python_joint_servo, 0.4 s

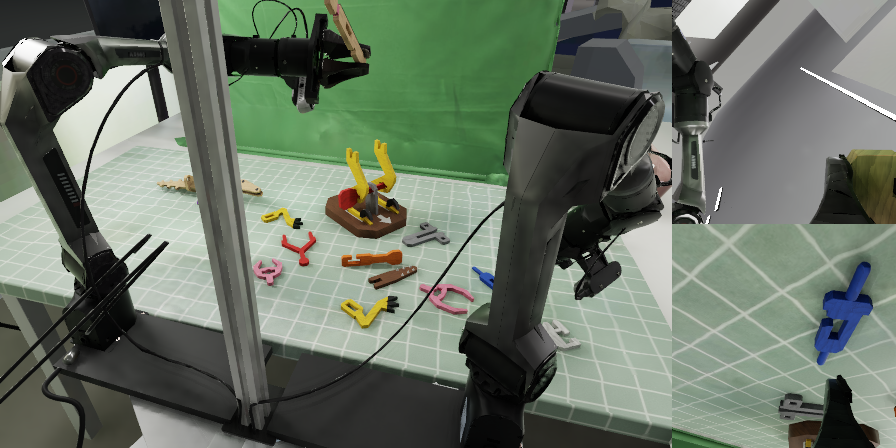R joints -37 84 -38 43 51 62, 258 -336 82, 39 39 -83, -79 61 -8, 37. L joints -25 87 -74 -95 57 -35, 293 -39 386, 17 -99 -2, 68 10 73, 24. Camera -390 -207 531, 81 25 -54, 29 -96 0
right.servo_j([-0.641, 1.459, -0.671, 0.754, 0.897, 1.087])
right.gripper.move(0.037)
left.servo_j([-0.429, 1.518, -1.290, -1.661, 0.998, -0.604])
left.gripper.move(0.024)

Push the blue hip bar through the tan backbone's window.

right.servo_j([-0.675, 1.499, -0.660, 0.707, 0.865, 1.161])
right.gripper.move(0.036)
left.gripper.move(0.000)
